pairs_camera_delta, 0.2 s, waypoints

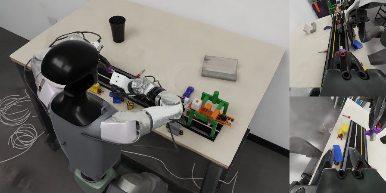R -120 -24 1195, -70 6 71, 27 -90 34, 37. L -152 -122 1214, 78 60 17, -50 77 -39, 15. Camera 923, 0 -68 -73

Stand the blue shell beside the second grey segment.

R: position x=+4 y=-3 z=+1 rotation rx=-8.4 ry=+2.8 rz=-7.4 grip=-1 | L: position x=-2 y=-3 z=+1 rotation rx=+0.1 ry=-0.5 rz=-0.6 grip=-15
